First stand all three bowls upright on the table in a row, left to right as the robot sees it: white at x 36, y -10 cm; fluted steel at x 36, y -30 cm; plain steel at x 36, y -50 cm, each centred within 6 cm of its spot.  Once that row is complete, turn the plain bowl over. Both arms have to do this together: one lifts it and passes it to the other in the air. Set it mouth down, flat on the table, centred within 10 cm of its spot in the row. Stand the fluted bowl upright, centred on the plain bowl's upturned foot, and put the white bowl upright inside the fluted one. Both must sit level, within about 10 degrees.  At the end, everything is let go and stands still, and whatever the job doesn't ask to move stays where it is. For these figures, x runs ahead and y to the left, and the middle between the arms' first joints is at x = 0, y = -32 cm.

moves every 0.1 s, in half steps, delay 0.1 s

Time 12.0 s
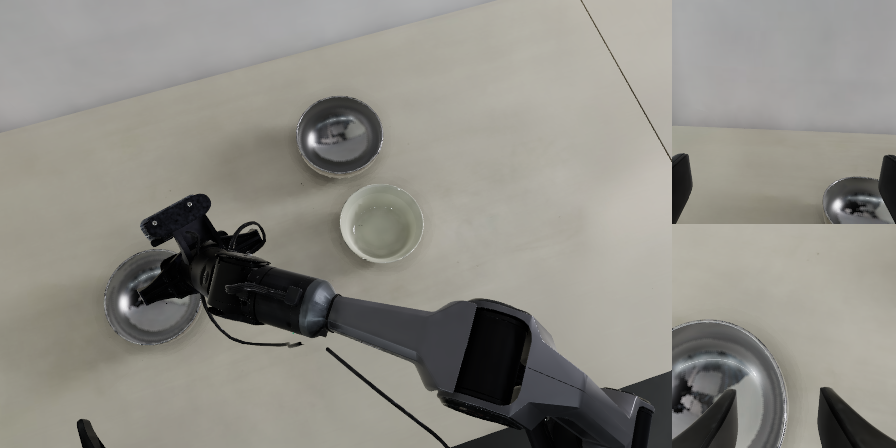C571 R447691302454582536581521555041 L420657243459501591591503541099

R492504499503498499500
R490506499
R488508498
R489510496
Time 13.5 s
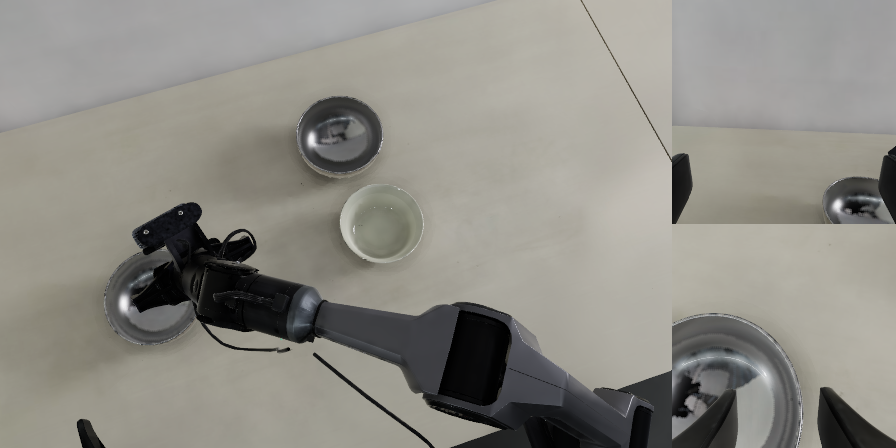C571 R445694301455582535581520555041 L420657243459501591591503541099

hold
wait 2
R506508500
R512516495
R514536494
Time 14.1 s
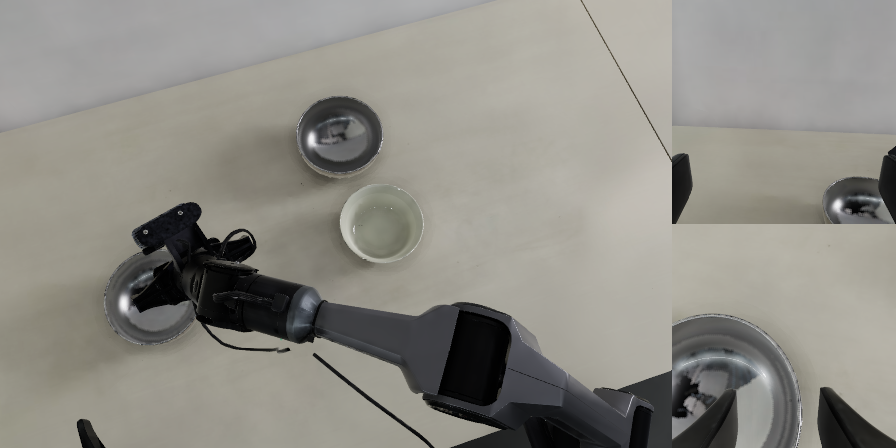C571 R445695301456582536581519555041 L420657243459501591591503541099

R512544495501498503500
R502544501
R492542506
R489532507
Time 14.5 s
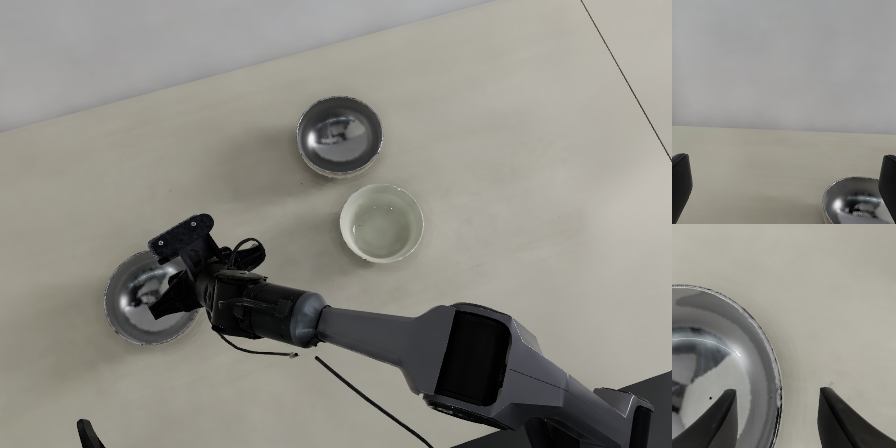C571 R447702300456582536581519556041 L420657243459501591591503541099

R492528506
R495516503500500500460
R496504501499500502460
R496498501501500503475
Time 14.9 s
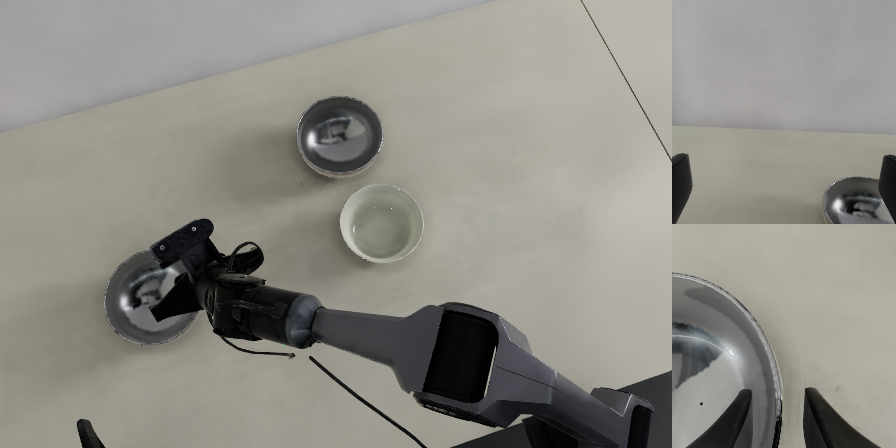C571 R447707301456582536581518556016 L420657243459501591591503541099

R497496501501500503494
R497498501499500502495
R497498501499500502495
R497498501
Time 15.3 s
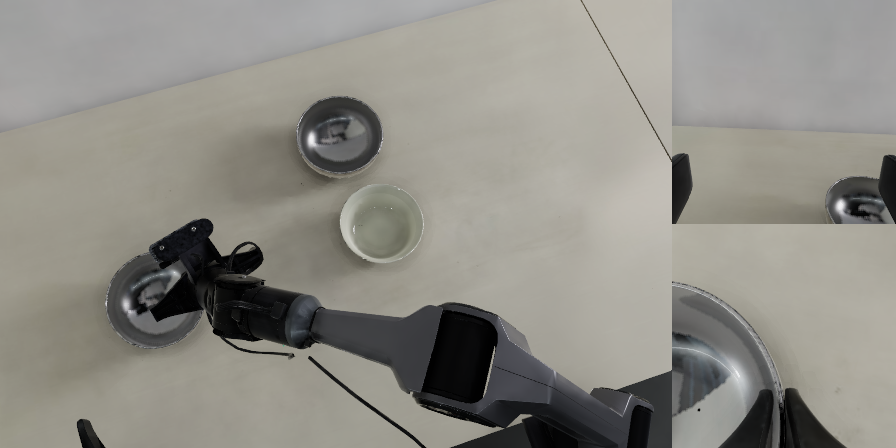C571 R446707301456582536581518556006 L420657243459501591591503541099

L503496503499502497460
R497498501 L504492508497504495460
R498496499 L512480523494508487460
R497496501 L518466535490514480476
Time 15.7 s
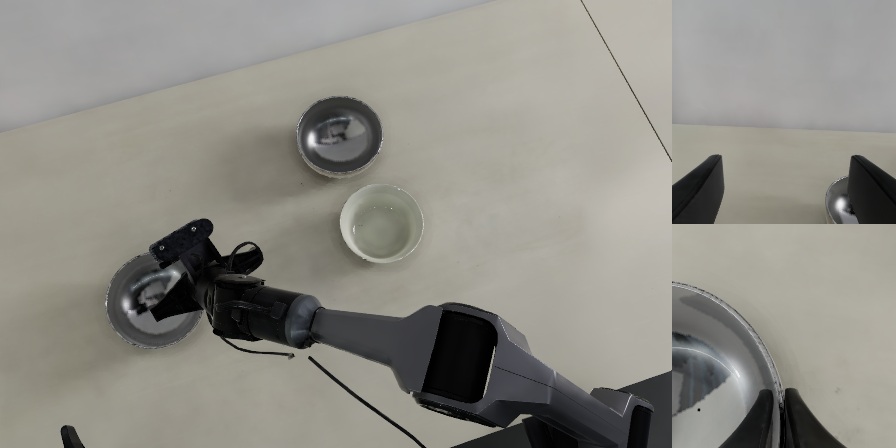C571 R446707301456582536581518556006 L420657244460503592592503540058

R508484502 L530456552486520470490
R519472506 L535454562482522465500
R517474506 L527468547488514473500
R535460515 L526474548487512475500
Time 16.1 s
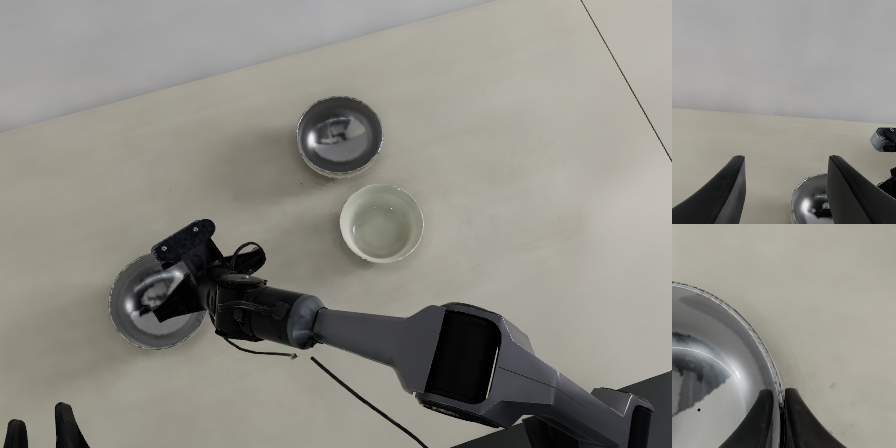C571 R448707301457583536581517557006 L424650251471515594595493531042

R551446523498504506495 L531480554483514474500
R555440524499506508495 L532478557485514476500
R557438527499506510495 L535480560484512478500
R559440525501506511495 L538484565481512479500
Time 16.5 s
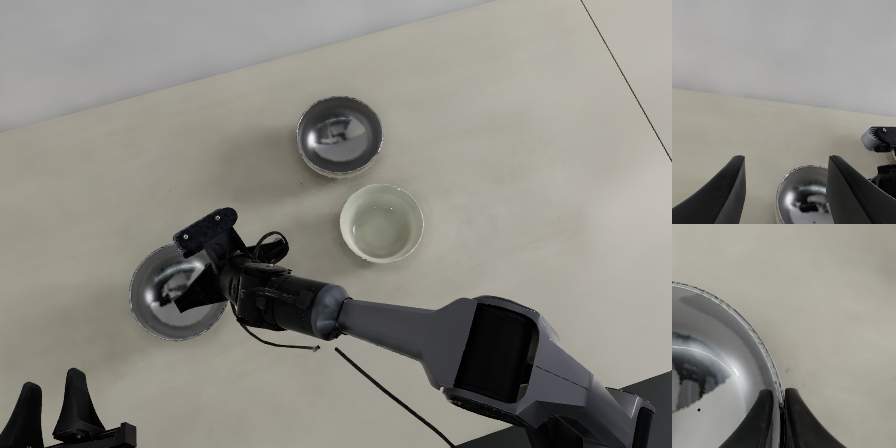C571 R458701303459584537582516555006 L429647261482528594595481523042

R565440527501504509495 L541486568480512477500
R542454520499504508495 L527490547488506486500
R544454520499502508495 L531496548488508486500
R553450519499504508495 L537500556484510484500
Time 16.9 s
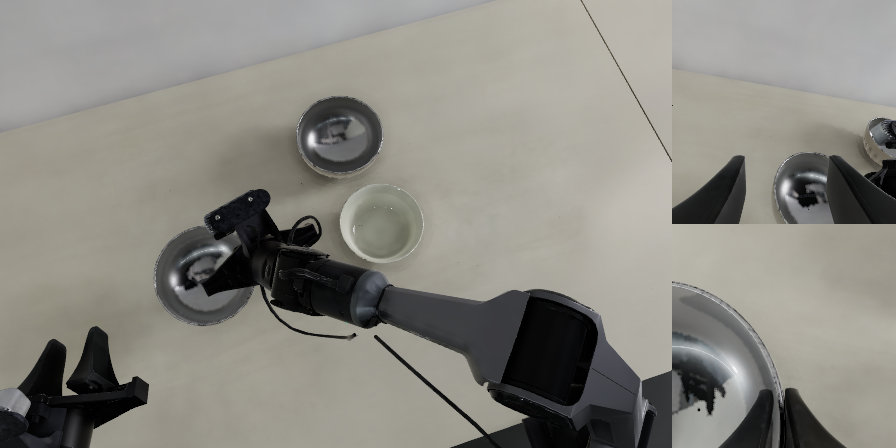C571 R468695307460583538583516553006 L434645270490538592594474521042

R566446523499504508495 L548500568481512481500
R544456519501504509495 L537498548485508487500
R546458519501504509495 L542504547485508487500
R555460520501504509495 L547512555482508486500
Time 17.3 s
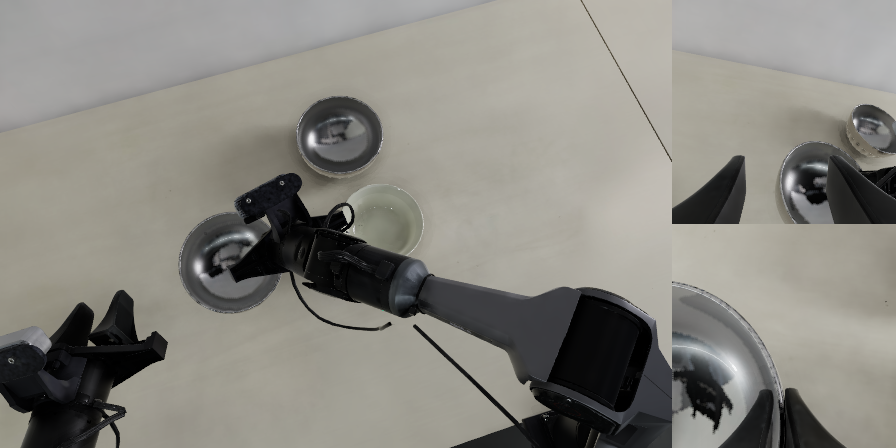C571 R477690309461584538584516551006 L439646278498547588593469519042

R567456526501504509495 L555510564482510484500
R574462530501504509495 L559518565480510483500
R577468529501504509495 L562524562480510483500
R577474527501504509495 L567524559480510485500
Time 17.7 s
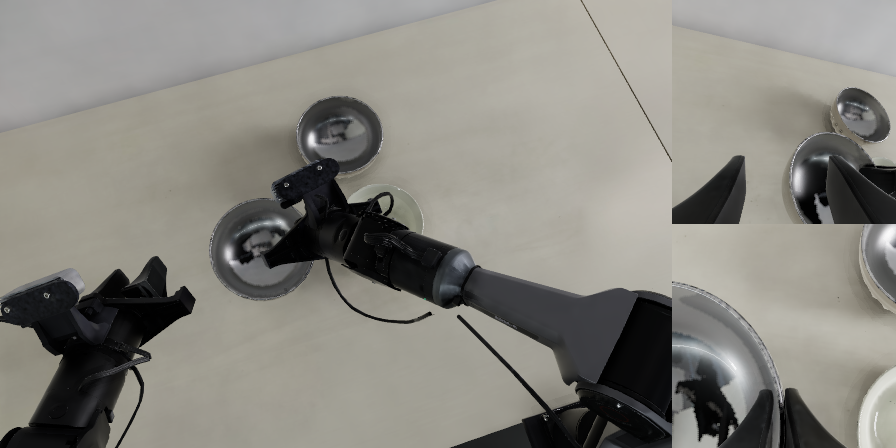C571 R491686313461584539585517549006 L448650290506557582591464518042

R548480520501504509495 L547514538487506489500
R548482520501504509495 L548518534487506489500
R557482525503504509495 L555524539485506489500
R575484528503506509495 L567532547481508488500
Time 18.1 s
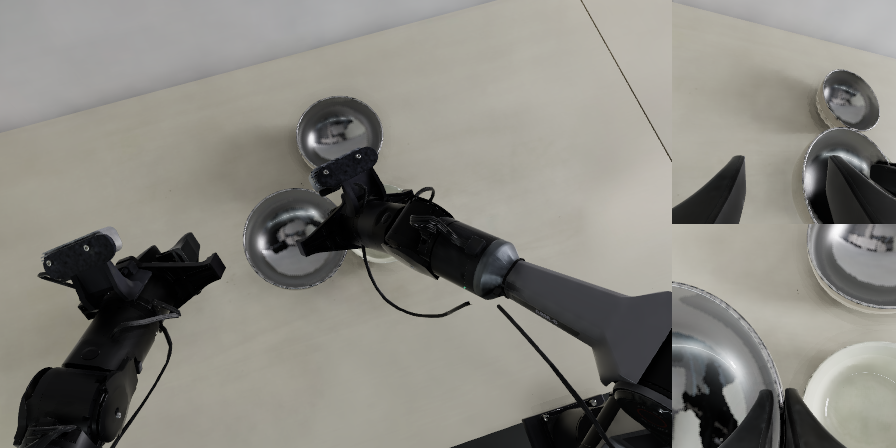C571 R501686316462584538586517548006 L456654297512563576591461518042

R551484523503504509495 L550522533487504489500
R551484523503504509495 L552524529486504491500
R559482525503504509495 L557530531484504491500
R574484530504506508495 L568536537482506490500
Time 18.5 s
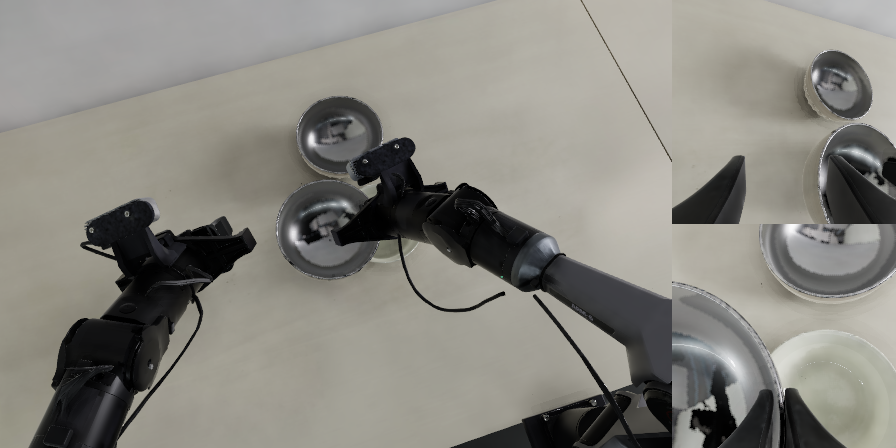C571 R511686319461584538586519547006 L463659302516569571590459519042

R551484525504506508495 L551528525488504492500
R553486523504506508495 L552530521488504492500
R564486525504506508495 L558534523485504493500
R579486530504506506495 L569540528482506492500
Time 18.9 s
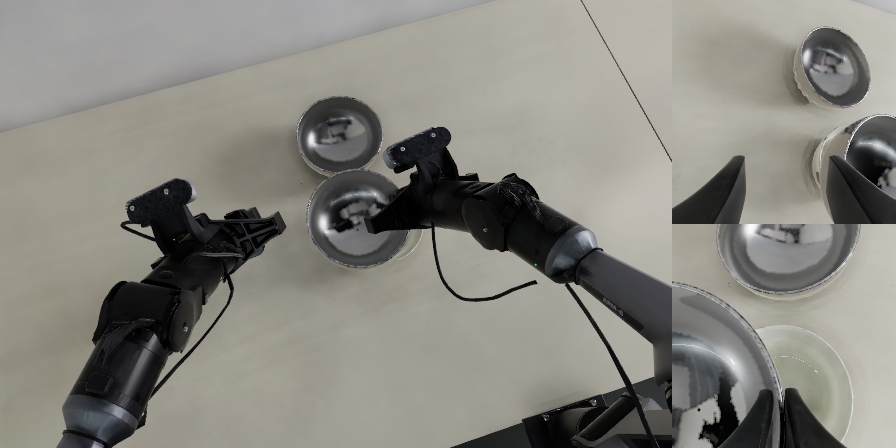C571 R521685322461583539587520545006 L471665307520573565589458520042

R557488520504506506495 L553530517485504493500
R557488520503506505495 L553532513487504494500
R565490521503506505495 L560538515485504493500
R580490526503506505495 L570546518483504493500
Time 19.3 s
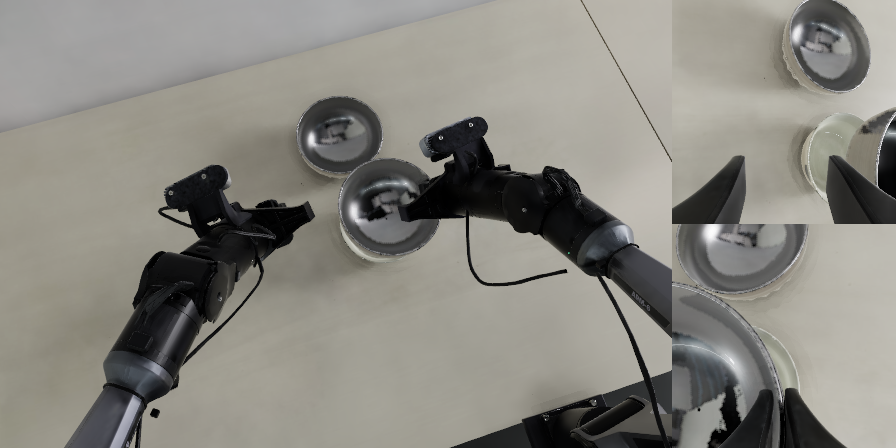C571 R531685326461583540588520544006 L479672311523578558589458521042

R557490518503506505495 L553534511487502494500
R555490518503506505495 L553536505487502496500
R565490519503506505495 L559540506487504496500
R577490523503506505495 L567548507485504495500
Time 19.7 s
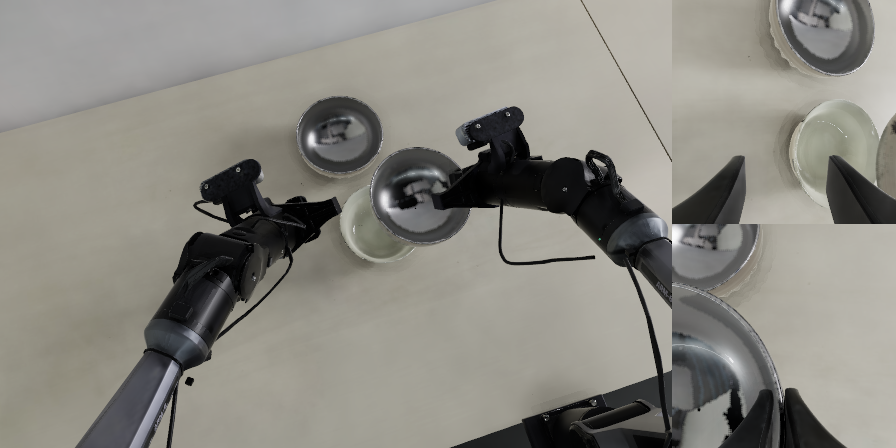C571 R542685330461582541588521542006 L487679313525582552588458523042

R556490516503506503495 L552538502487504496500
R546490515503504503495 L544530500489502496500
R544490514501504504495 L540524500490502497500
R543490516503504505495 L540522500491502495500
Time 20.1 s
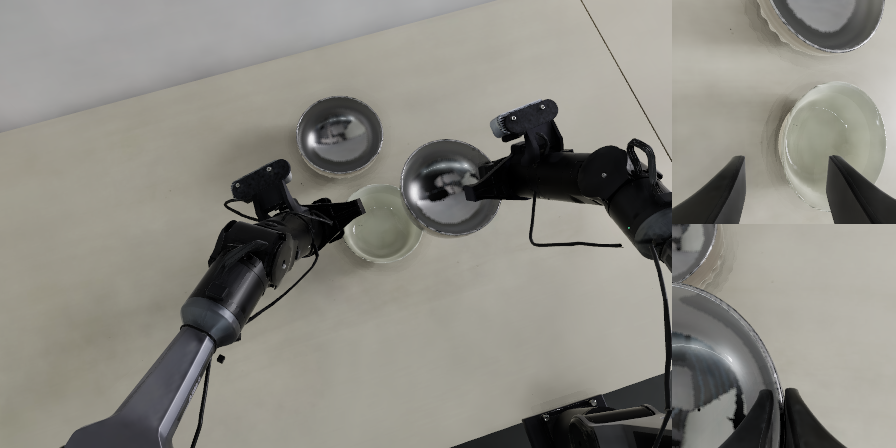C571 R552685332462582542589521541006 L494686314527585546588459524042

R537490516503506505495 L536520499493502496500
R529492516503506505495 L530516497493502496500
R524492512501504504495 L528512497494500498500
R514492509 L522504497
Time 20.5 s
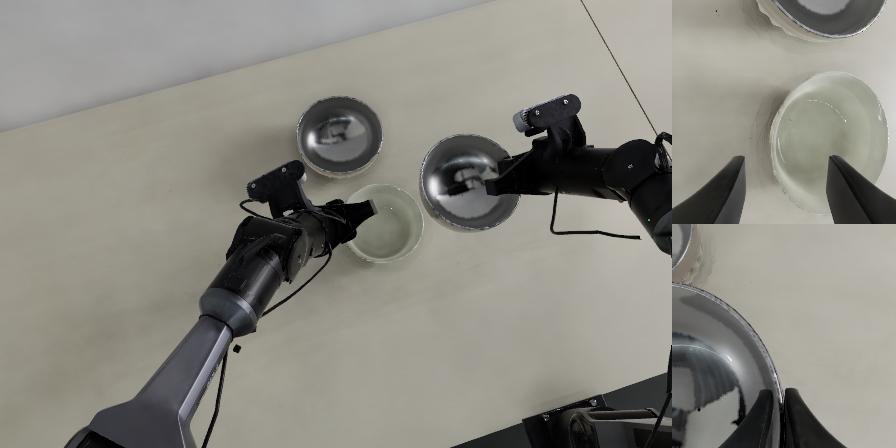C571 R558684334462582543589521540006 L498690314528586542588460524042

R512492508501504504495 L520502496
R513494511501504504495 L515502499498502499500
R515494511501504504495 L515504499
R517494512503504505495 L515506499496502499500
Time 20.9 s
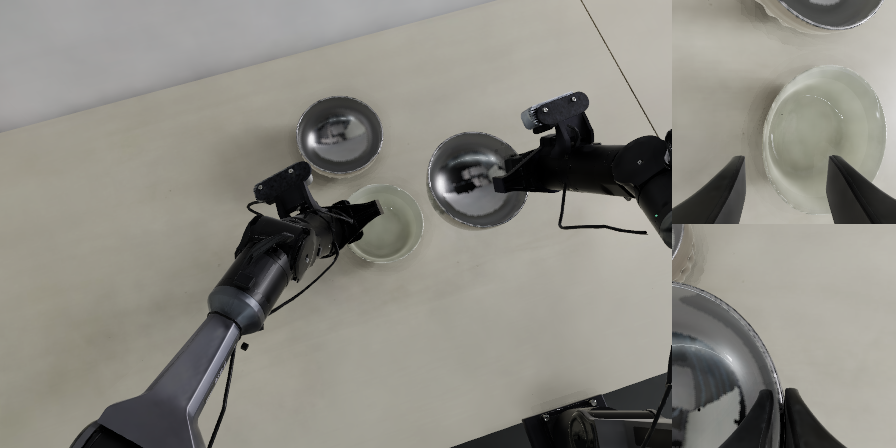C571 R561684335462582542589521540006 L500692314528587541588459526042

R514492509503504505495 L515504499
R508492507503504505495 L513500498
R503492505501504504495 L511498497
R500492506501504504495 L511496497
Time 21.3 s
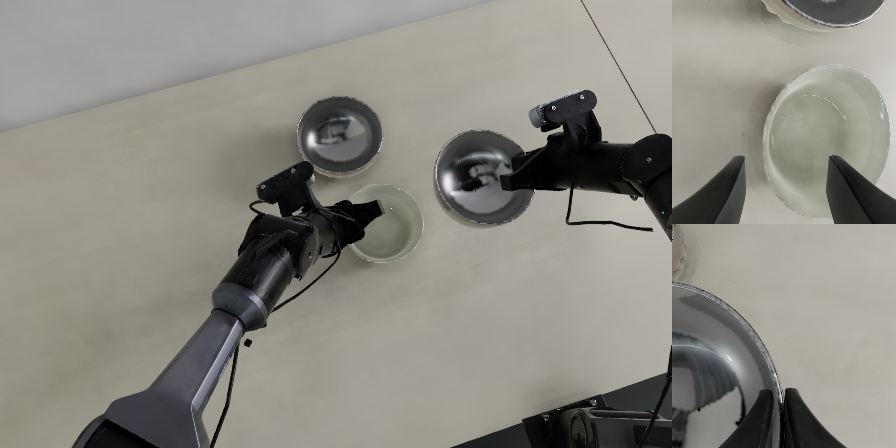C571 R563684335462582543590521540006 L501693314528587540588460526042

R500492506500504506495 L512496495
R501494504501504504495 L512496495
R501494504501504504495 L510496495
R501494504501504504495 L509496497
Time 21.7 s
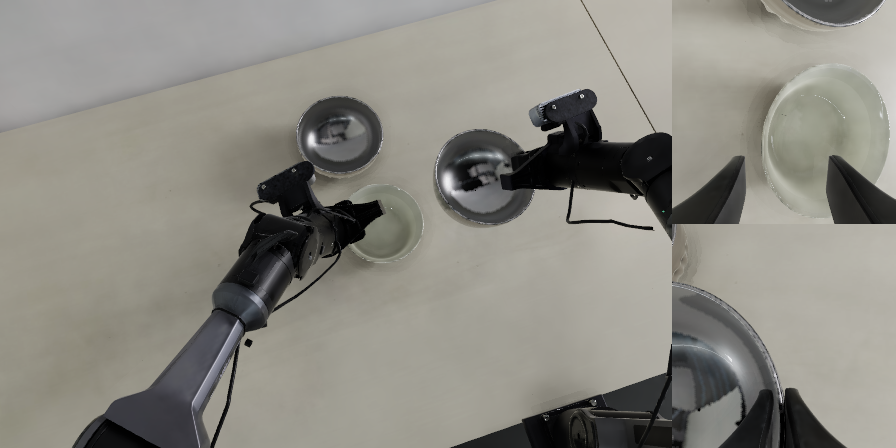C571 R563684335462582543589521540006 L501693314528587540588460526042

R501494504501504504495 L509496497
R501494504501504504495 L509496497
R501494504501504504495 L509496497
R501494504501504504495 L509496497
R501494504501504504495 L509496497
R499494504 L507498498
R499496504 L504500499
hold
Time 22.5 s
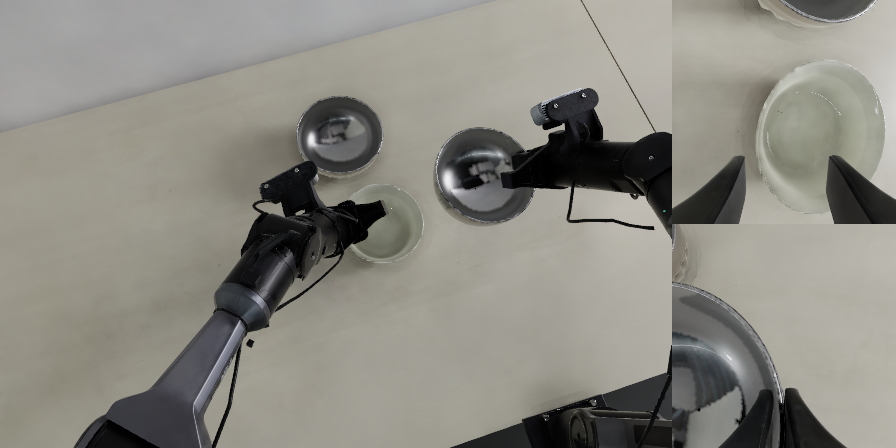C571 R563683336461581543590522539006 L502692314529587540588460525042

hold
hold
L502510501
L501520503
L504544508
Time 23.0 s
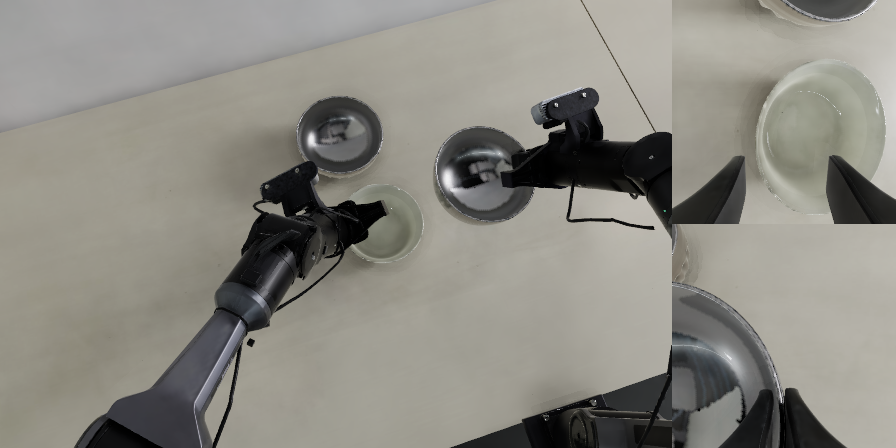C571 R562683336461581544590522539006 L502693314529587539588460526042

L504562514
L503570516
L504570514
L503550511
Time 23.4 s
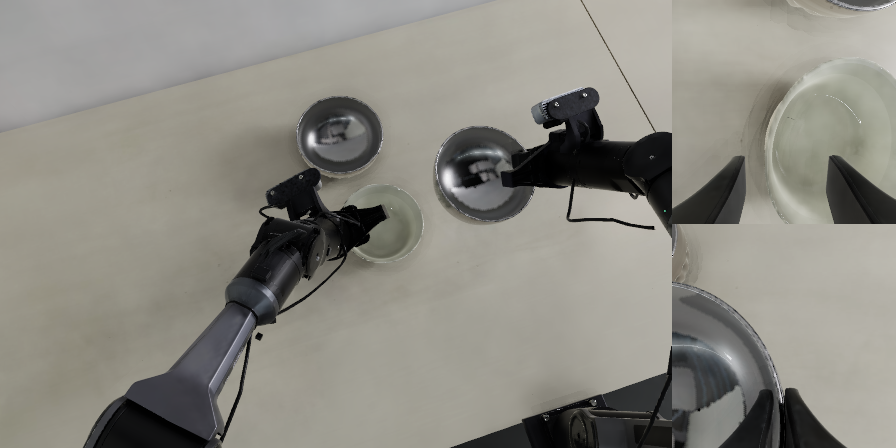C571 R562683336461581544590522538006 L503702316529588539587459527042

L501532509
L500516506504502501460
L499506504504502499460
L499502504504502499475
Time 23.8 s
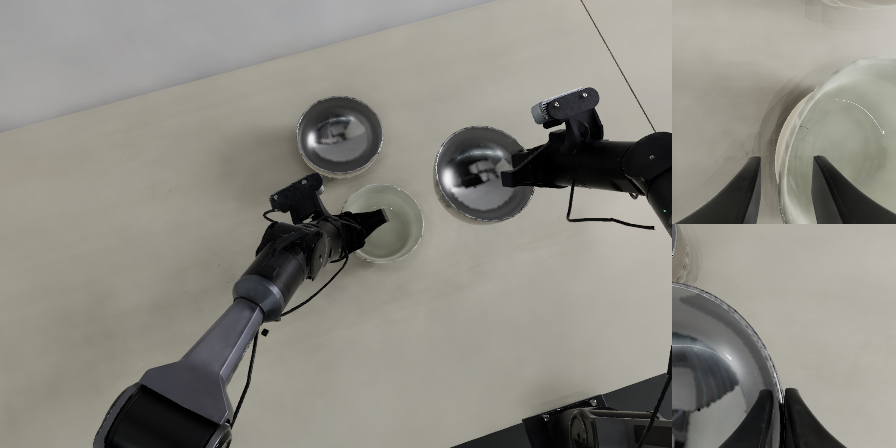C571 R562683336461581544590522538006 L503707317529588539587459526006

L497502501502502501495
L496502501
L496502501
L496502501
L496502501
L496502501
L496502501
L496500501
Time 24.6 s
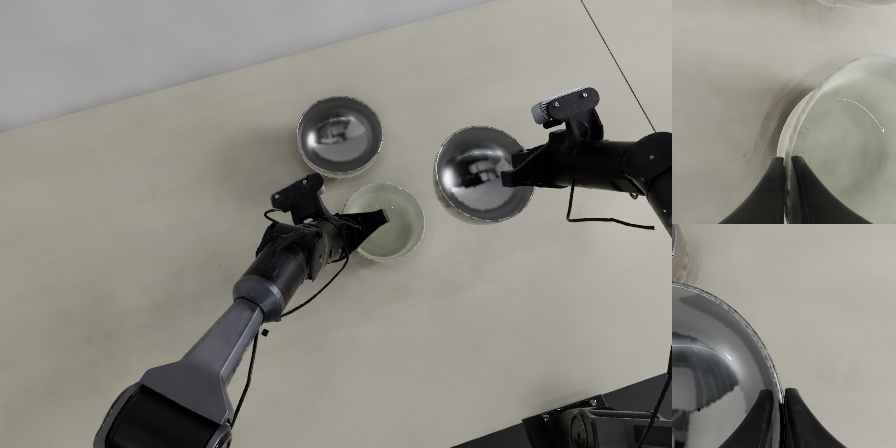C571 R562683336461581544590522538006 L504707317529587539588459526003

L496476501
L496454501
L492428498
L491402501
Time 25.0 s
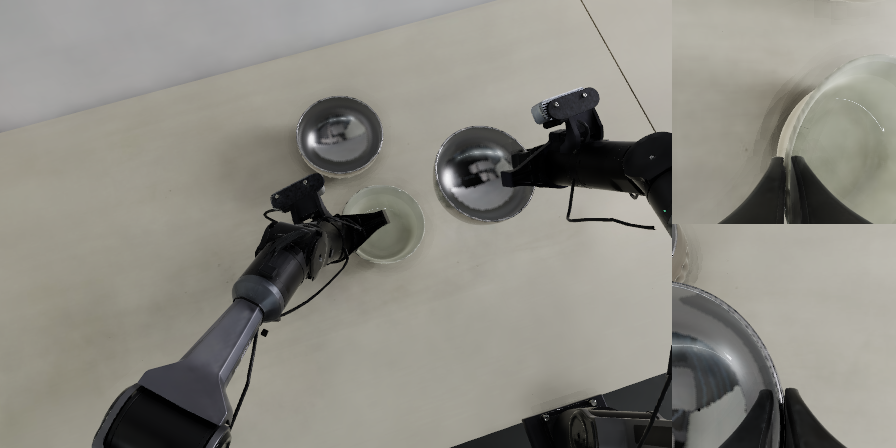C571 R562683336461581544590522538006 L503705315529589536589461525003

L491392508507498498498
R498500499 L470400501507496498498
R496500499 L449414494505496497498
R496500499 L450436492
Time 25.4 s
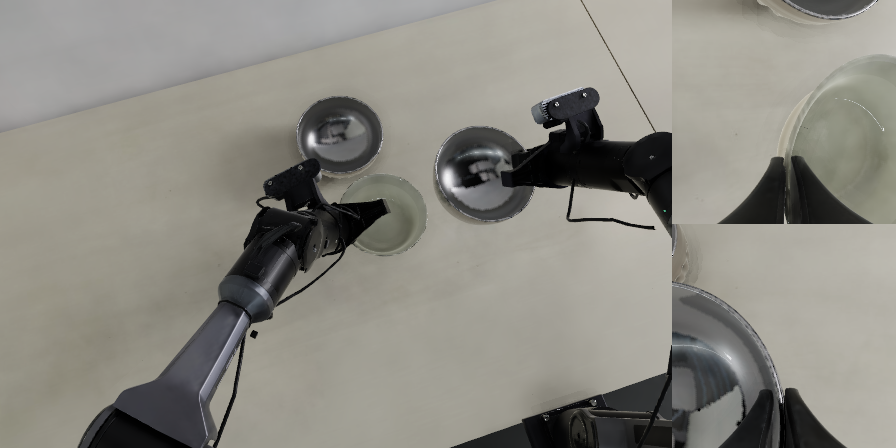C571 R562683336461581544590523538006 L500690315529587539588459525000

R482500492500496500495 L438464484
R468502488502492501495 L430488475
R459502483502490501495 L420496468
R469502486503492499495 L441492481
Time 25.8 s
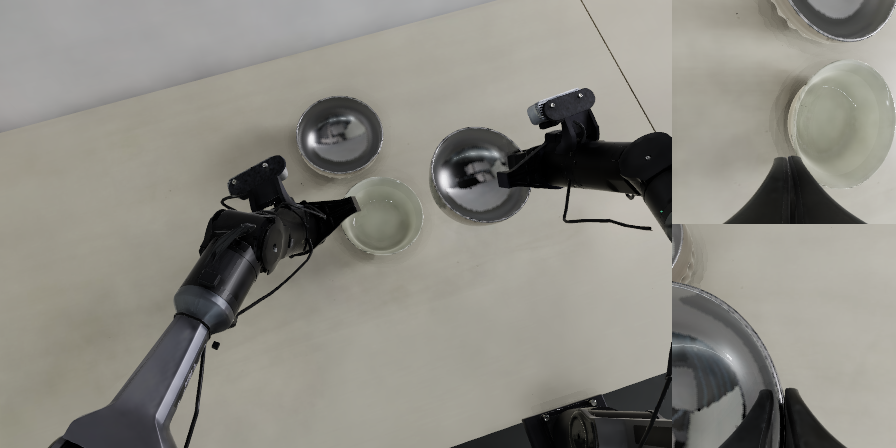C571 R560684335460581543589524539006 L491687312529588538588460526000

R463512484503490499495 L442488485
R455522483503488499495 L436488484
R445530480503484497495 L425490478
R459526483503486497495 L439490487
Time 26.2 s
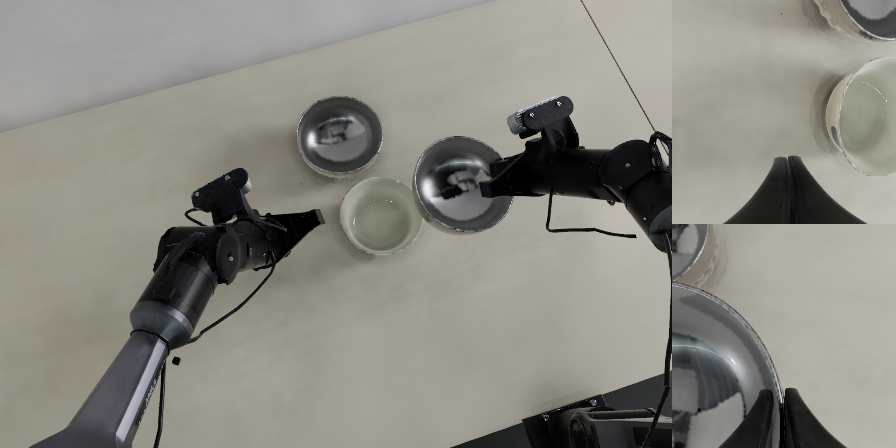C571 R552686333457580541586524544006 L478687307529588537588460526000

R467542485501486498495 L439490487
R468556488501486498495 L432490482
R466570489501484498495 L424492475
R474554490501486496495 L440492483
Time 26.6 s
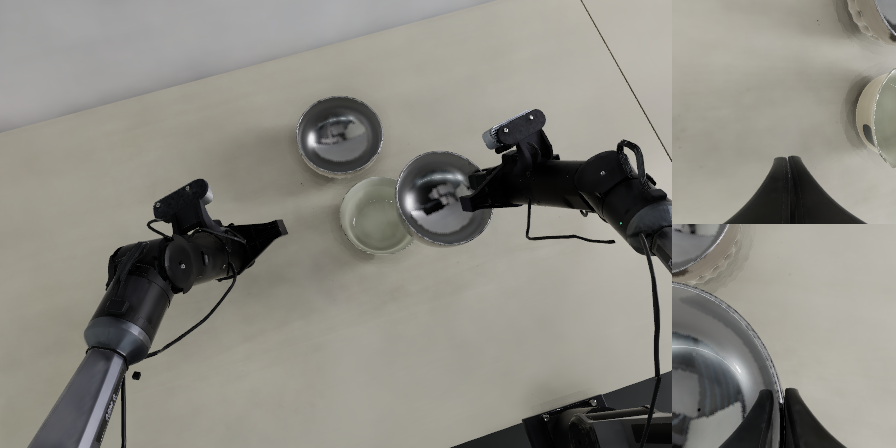C571 R548692331454580538584524549006 L469687305530588538588459526000

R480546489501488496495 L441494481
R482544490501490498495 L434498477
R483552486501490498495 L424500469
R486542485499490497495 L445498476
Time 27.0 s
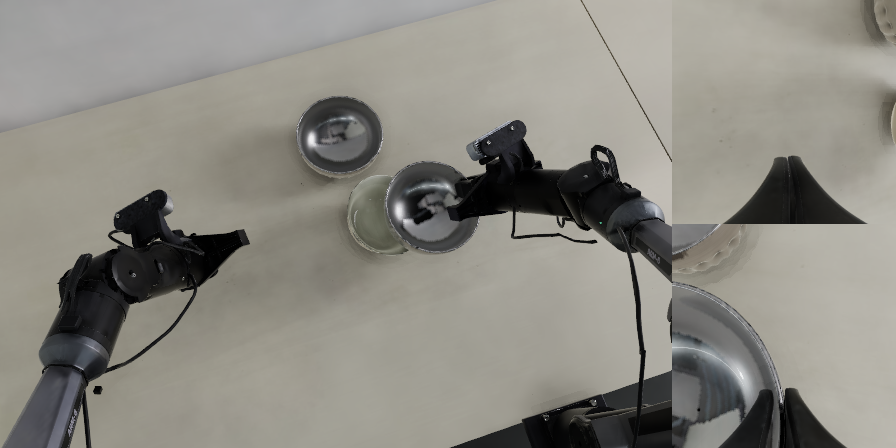C571 R545699332453580538582523553006 L457687302530587539587459526000

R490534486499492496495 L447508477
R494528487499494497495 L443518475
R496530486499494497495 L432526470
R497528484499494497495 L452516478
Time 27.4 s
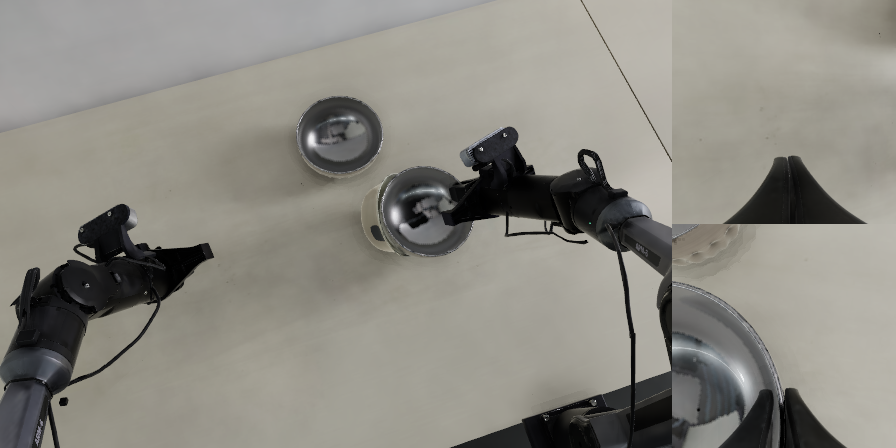C571 R544702332452579538581523554006 L447690298530587540587458526000

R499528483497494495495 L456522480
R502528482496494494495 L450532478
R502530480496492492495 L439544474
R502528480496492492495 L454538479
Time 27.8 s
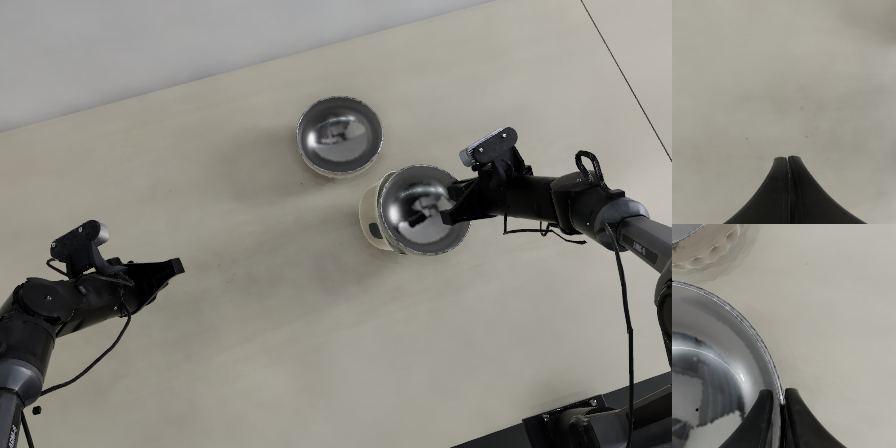C571 R543703333451578539581524553006 L437693295530586540587458525000

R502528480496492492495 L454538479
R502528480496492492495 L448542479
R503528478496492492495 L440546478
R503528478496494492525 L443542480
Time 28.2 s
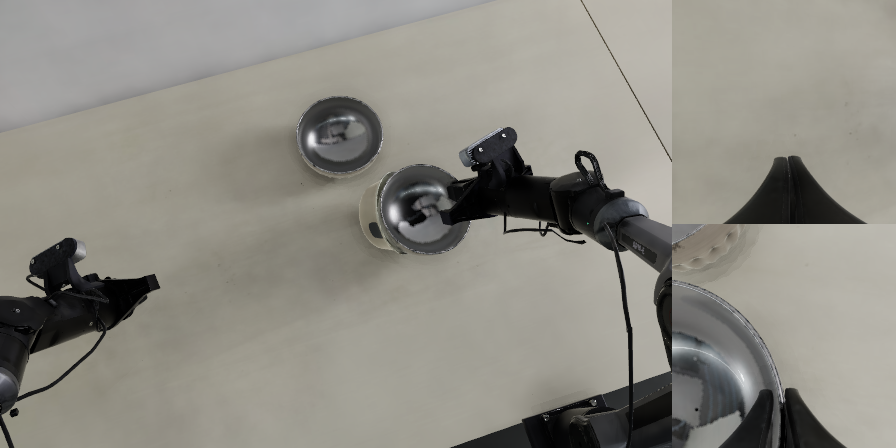C571 R543703333451578539581524554006 L429700291531586540587457524000

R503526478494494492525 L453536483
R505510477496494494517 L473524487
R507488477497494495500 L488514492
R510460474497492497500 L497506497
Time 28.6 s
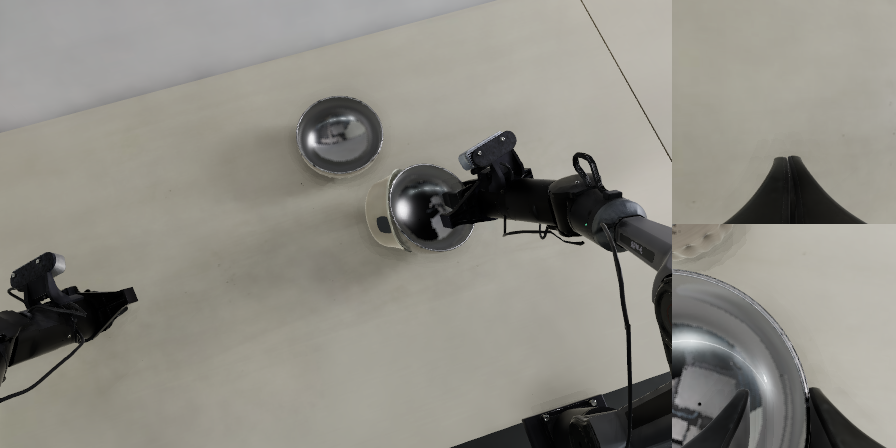C571 R544705332453579538581523553029 L422705289531586540587457524000

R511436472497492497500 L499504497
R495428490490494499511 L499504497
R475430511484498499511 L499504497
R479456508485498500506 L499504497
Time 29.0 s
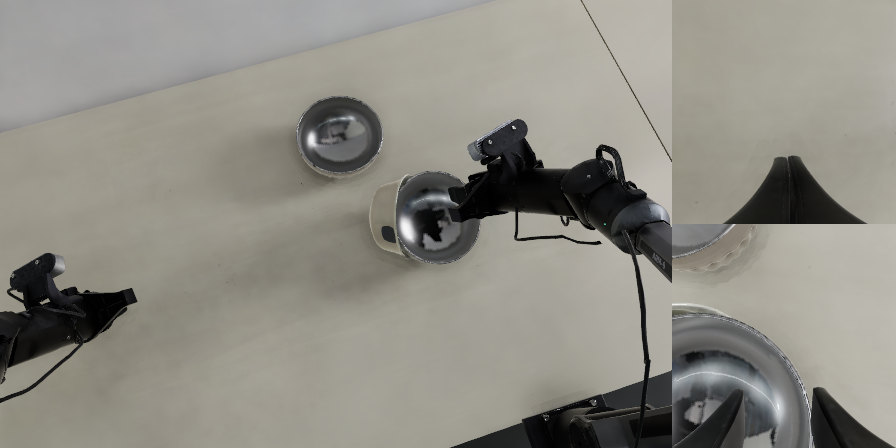C571 R544694331452580536581525553036 L421705289531586540587458524000

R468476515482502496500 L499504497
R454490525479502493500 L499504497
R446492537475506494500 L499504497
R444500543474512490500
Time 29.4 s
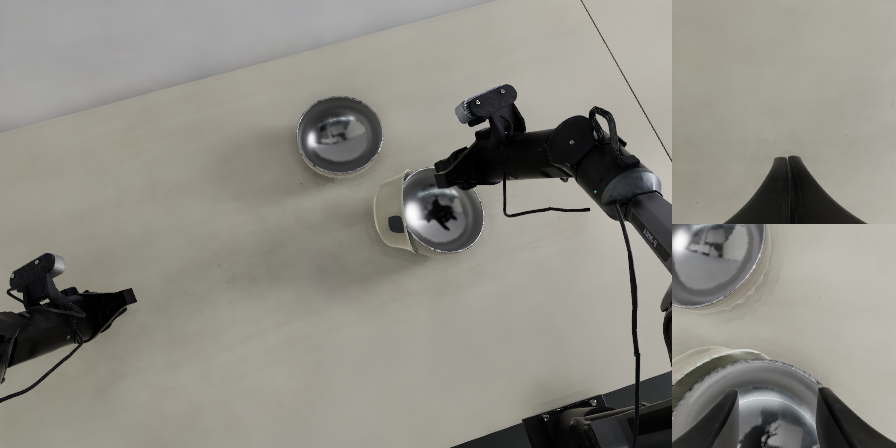C571 R537687339453583529583531546039 L421705289531586540587457524000

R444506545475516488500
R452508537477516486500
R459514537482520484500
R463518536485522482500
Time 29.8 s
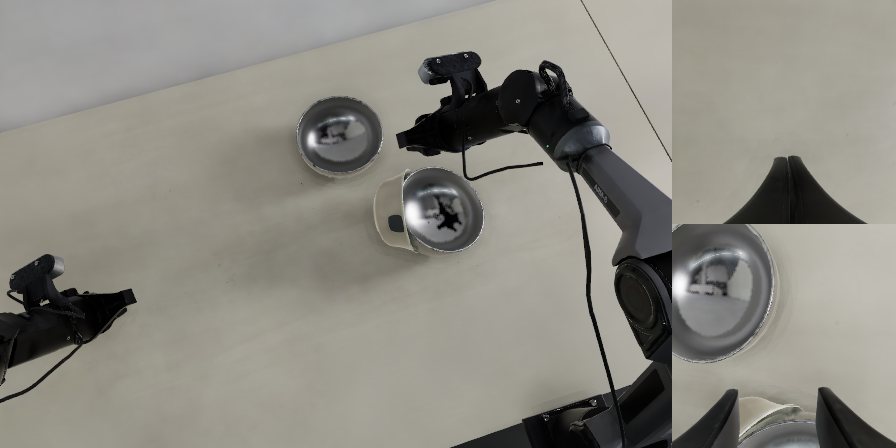C571 R528687346458588523588533534039 L421705289531586540587457525000

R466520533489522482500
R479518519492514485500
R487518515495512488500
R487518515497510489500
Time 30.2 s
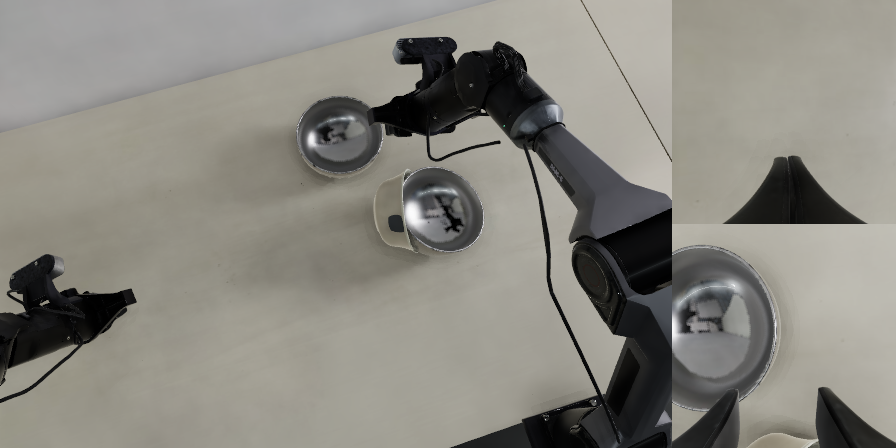C571 R522689352467592522593529521039 L421705289531586540587457525000

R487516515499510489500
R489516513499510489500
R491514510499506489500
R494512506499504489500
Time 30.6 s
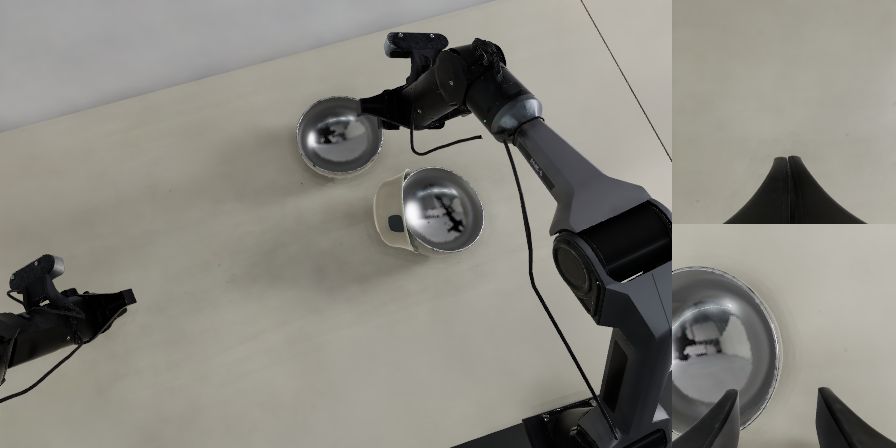C571 R520691355472593523596526512039 L421705289531586540587457525000

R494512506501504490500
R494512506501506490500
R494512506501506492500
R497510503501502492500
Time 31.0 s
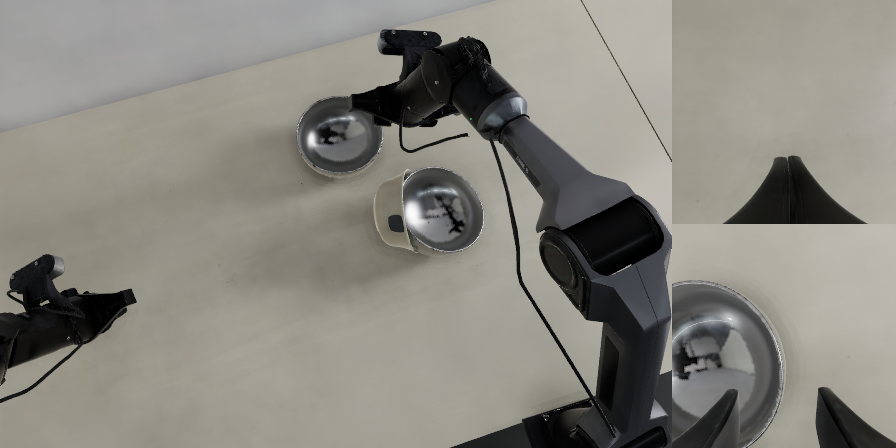C571 R518692357475594525597523507039 L421705289531586540587457525000

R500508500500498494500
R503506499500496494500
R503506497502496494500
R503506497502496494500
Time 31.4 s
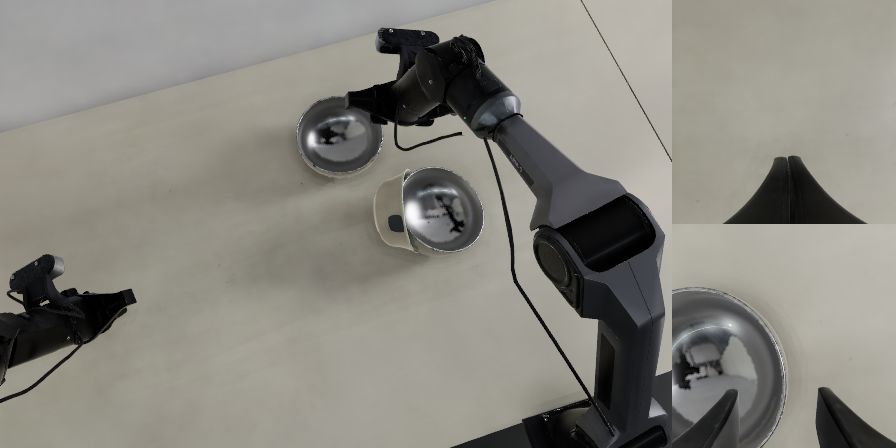C571 R518692357476594524597523506039 L421705289531586540587457525000

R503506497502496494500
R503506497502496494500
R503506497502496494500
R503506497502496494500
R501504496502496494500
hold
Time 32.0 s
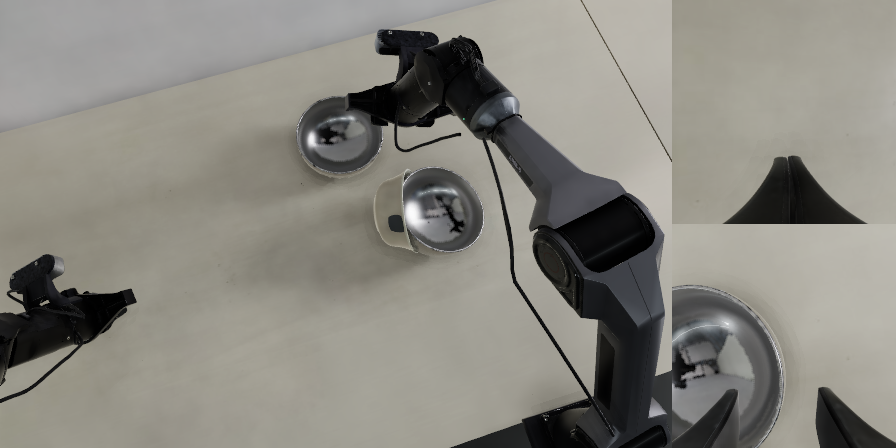C571 R518693357477594524597522507039 L421706289531586540587457525000

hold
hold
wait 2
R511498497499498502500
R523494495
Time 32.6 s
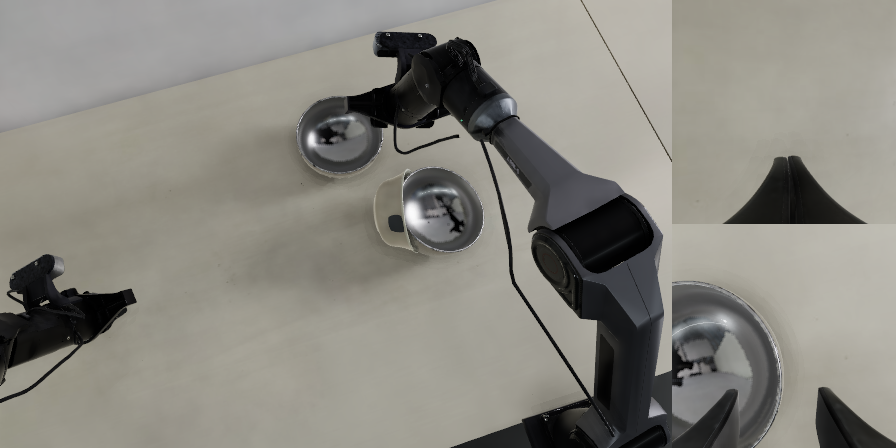C571 R518693356479595524598520508039 L421706289531586540587457525000

R546488488499494504500
R569480487498494506500
R564480489500494506500
R565480487503496505500
